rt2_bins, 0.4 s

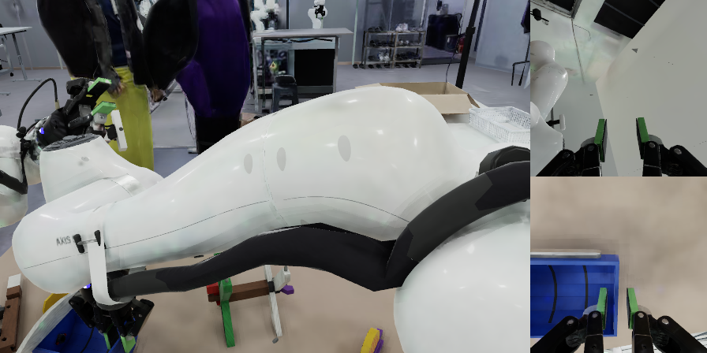R 360 229 54, -1 -1 -100, -22 -97 1, 25. L 524 249 415, -35 -76 55, 60 26 75, 36. Camera -90 -28 567, 90 3 -44, 3 -100 -2

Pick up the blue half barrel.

0 128 128 120 128 128 128 185 128 128 128 128 128 128 151
